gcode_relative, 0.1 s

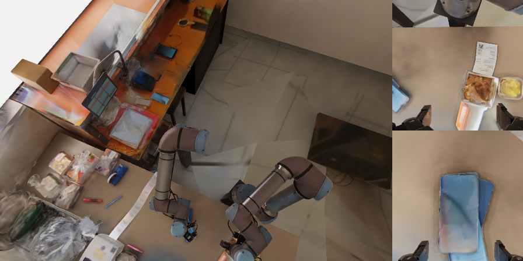R 424 140 130, -1 5 -100, -82 57 4, 88. L 300 407 316, 0 0 -100, -34 94 0, 88. Camera 296 129 1608, -26 -24 -93, -68 73 0

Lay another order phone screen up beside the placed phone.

T1 G91 G1 X-4.0 Y-5.6 Z-11.9 A-0.3 B0.2 C0.0 S87.4
